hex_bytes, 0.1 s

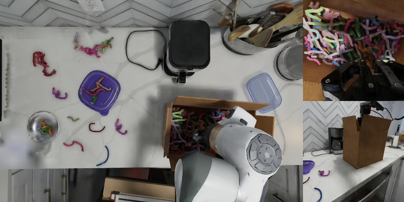R 200 723 -81, -2 100 1, -99 -2 -15, 15. Camera 967, 3 100 3, 100 -3 0

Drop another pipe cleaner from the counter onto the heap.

7FB7EE8218018047EFFFF
